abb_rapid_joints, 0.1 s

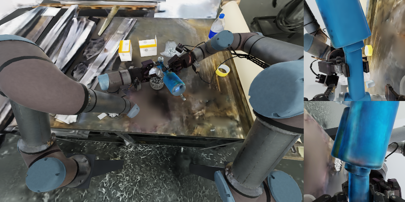R joints 95 -57 82 -59 -25 -52, 517 -17 222, -42 88 -24, 0 26 97, 36. L joints 49 -53 119 -234 -112 -84, 536 20 218, 46 -87 -17, -6 16 -98, 88. Camera 71 23 760, 44 4 -90, 5 -100 -2
T_ROB_R: MoveAbsJ [94.9,-56.8,82.0,-58.9,-24.6,-51.8], vmax, fine, tool0;
T_ROB_R: g_MoveTo 35.7;
T_ROB_L: MoveAbsJ [49.0,-53.5,118.7,-234.3,-111.6,-84.2], vmax, fine, tool0;
T_ROB_L: g_MoveTo 87.6;

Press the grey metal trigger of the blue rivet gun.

T_ROB_R: g_MoveTo 0.0;
T_ROB_L: MoveAbsJ [48.2,-52.3,117.3,-234.4,-110.3,-84.1], vmax, fine, tool0;
